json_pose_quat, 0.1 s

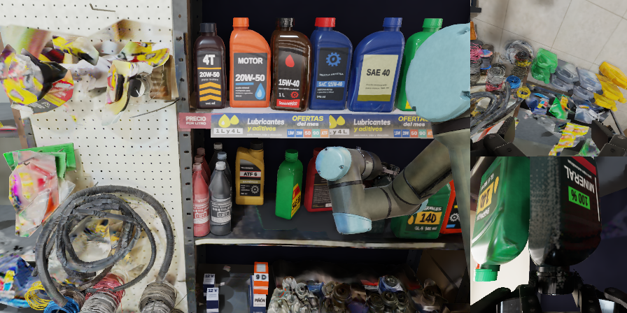R 574 -608 220, 39 -86 -32, 91 41 -1, 41. L 375 536 426, 48 -1 -88, 1 100 -1, 88. Camera -100 78 614, 87 -30 -39, -33 -95 0
{"right": {"position": [0.574, -0.608, 0.220], "rotation": [0.489, 0.438, 0.684, -0.318], "gripper": 0.041}, "left": {"position": [0.375, 0.536, 0.426], "rotation": [0.247, 0.002, 0.969, -0.005], "gripper": 0.088}}

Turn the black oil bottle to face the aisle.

{"right": {"position": [0.575, -0.609, 0.226], "rotation": [0.492, 0.438, 0.682, -0.317], "gripper": 0.001}}
